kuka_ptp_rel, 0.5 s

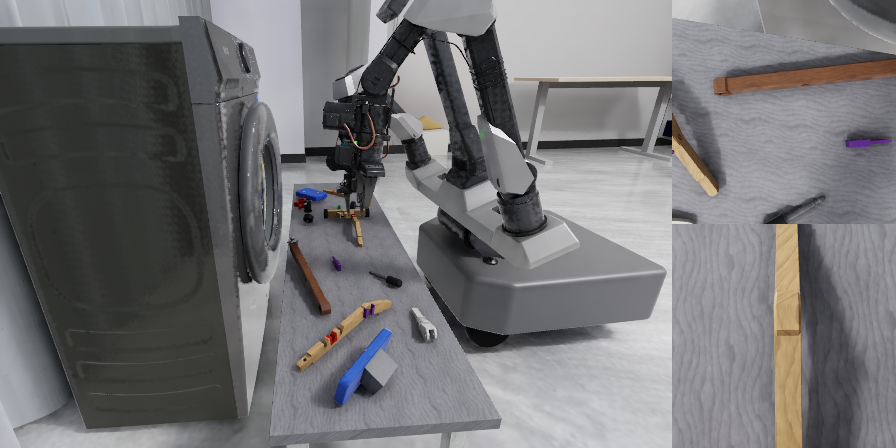R joints 43 123 -57 1 -10 -48, 246 -89 356, 1 12 -99, 100 -5 0, 29. L joints -17 90 -59 31 8 -21, 291 270 514, 9 2 -100, 12 -99 -1, 30. Camera 451 1023 770, -12 -92 -37, -99 13 -1

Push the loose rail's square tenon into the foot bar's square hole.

R: PTP_REL {A1 0.20, A2 -2.02, A3 0.51, A4 0.99, A5 0.18, A6 0.02}
R: GRIP(30.5)
L: PTP_REL {A1 17.40, A2 10.89, A3 8.09, A4 -28.00, A5 -2.30, A6 -2.77}
L: GRIP(29.5)
